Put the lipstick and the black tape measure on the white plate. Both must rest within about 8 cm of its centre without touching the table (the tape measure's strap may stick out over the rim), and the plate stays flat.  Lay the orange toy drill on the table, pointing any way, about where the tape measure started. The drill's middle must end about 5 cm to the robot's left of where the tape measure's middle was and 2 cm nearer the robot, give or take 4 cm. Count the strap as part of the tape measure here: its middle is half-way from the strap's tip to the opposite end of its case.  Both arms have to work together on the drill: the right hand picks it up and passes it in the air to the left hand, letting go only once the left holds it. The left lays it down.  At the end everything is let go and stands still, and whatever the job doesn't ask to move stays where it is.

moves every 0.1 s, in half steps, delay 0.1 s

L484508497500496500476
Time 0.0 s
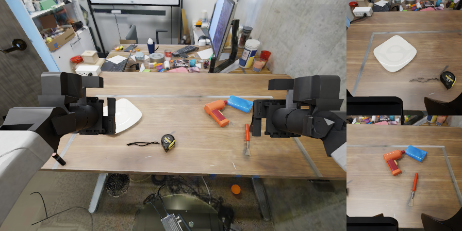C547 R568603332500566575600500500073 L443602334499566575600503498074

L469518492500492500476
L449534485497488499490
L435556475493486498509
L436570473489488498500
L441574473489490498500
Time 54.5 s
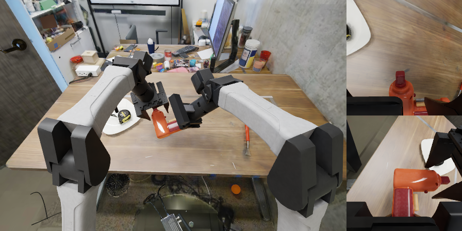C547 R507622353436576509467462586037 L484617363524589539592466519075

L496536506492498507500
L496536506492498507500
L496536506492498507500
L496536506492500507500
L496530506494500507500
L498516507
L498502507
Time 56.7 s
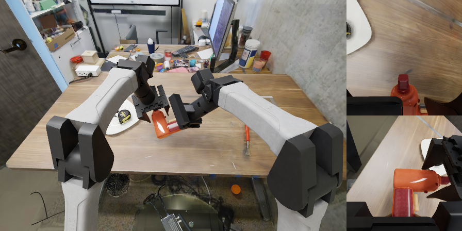C547 R507622353436576509467462586037 L484621363522591536593469521075

hold
L500500500500500500460
L500500500500500500460
L500500500500500500460
L503498501501500497460
L503498501502500499460
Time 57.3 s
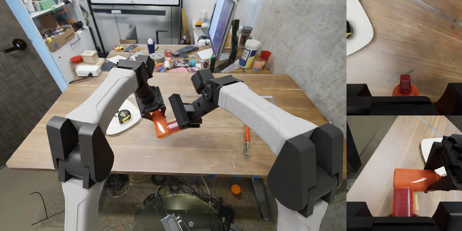C547 R507622354436576509467462586037 L483622363521591536593470522044

L503500501501500497460
L503500501501500497460
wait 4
R499500498501498502538
R499500498501498502538
R499500496501498502535
R501500497500500500514 L498500490
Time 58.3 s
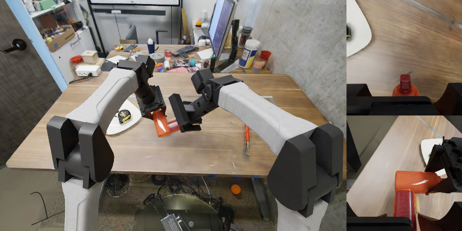C547 R507622353435576509467462586068 L483622364521590537593469521044

L499498492
L500494494
L500492496
L500492496
L500492496
L500492496
R518486497 L500492496
R532468494 L500492496
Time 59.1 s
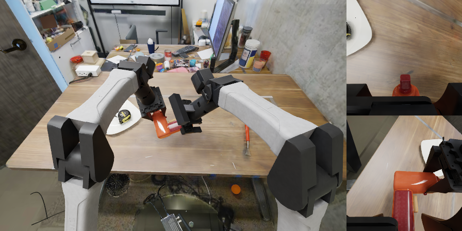C547 R507622353435576508467462586074 L483623364521591536593470521044

R550448490 L500492496
R559420499508504504500 L499492496
R568402505513506506500 L499492498
R553410504513504506500 L499492498
R560430495511516507500 L500492500
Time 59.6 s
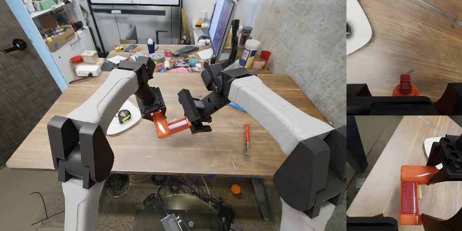C547 R516616350437577506467467588074 L483623363521591536593470521044

R566450482506528511500 L500492500
R561468475499530509500 L498492501
R564486465491538510500 L484498491496494501490
R563502464488544513500 L470506483492490501490
R567514456483548513500 L447518473485480501490
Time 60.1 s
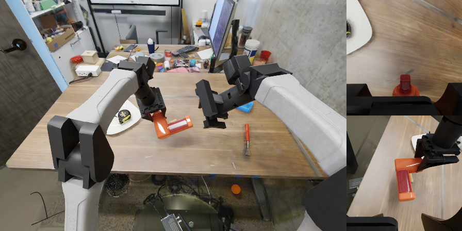C547 R526607347434573520483459590074 L483623363521591534593470522044

R567510458483548513500 L430520466484472502490
R557506464486542509500 L425508470487470500490
R556508466486542509500 L423498471490468502490
R558512468486544509500 L424498469488468502490
R559514469486542507500 L431502470488470502490
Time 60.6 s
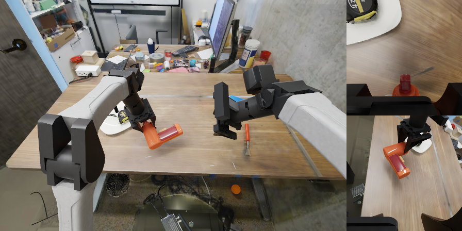C547 R536608341435569533509464593074 L472632356516596523589476539044

R561512469486544507500 L426510468486470503490
R561512469488544509500 L423514465485470506490
R559514469488542509500 L425512466485470506490
R564514465488546509500 L431520470483472506490
R562516466488546509500 L441528473483476506490
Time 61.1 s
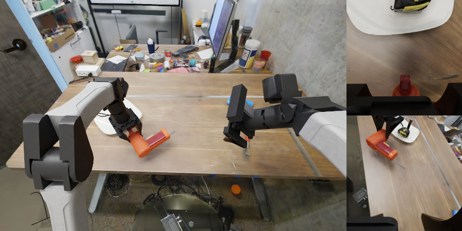C547 R545608335440567545533469589074 L458638349511599511580485558044

R556516468488542507500 L452530475484482504490
R553514472488540507500 L466538478484488504490
R552516474488538507500 L479542484484492504490
R548516475489536506500 L484548487482494504490
R544516479491530505500 L486552486482494503490
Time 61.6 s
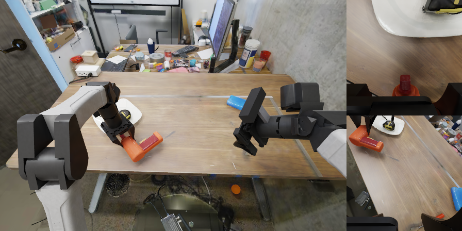C547 R554609330448566554554476581074 L452642346510599504575490565044

R532514484493522505500 L487542488484496504490
R527514488494520502500 L488536490488496502490
R524514489494516502500 L486532492489496504490
R525514486494516502500 L486534490488496502490
R525514486494518502500 L486538490486496503490
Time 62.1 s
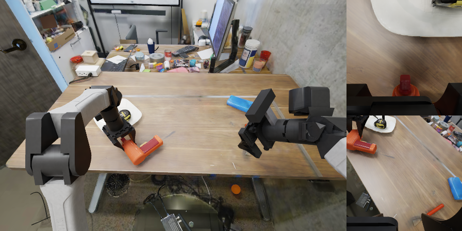C547 R557609328452566558562478576074 L452646345510600499575493566044

R525514486494516502500 L486538492488496502490
R521512488494516502500 L487534494489496504490
R520512490496512500500 L487526494493496503490
R516512492496510500500 L488520496493496503490
R514512493496508500500 L488518496494496502490
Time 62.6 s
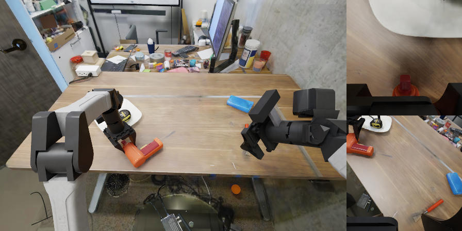C547 R559609327454566560566480573074 L452650344510599496575496566044

R514514493496508500500 L486516497495496504490
R514514493496508500500 L488516496494496502490
R514514493496508500500 L488516496494496502490
R514514493496508500500 L488518496495498504490
R514514493496508500500 L488516496494498502490
R511510494497506499500 L487516494494498502490
R507504497 L488516496495498504490
L486516497494498502490
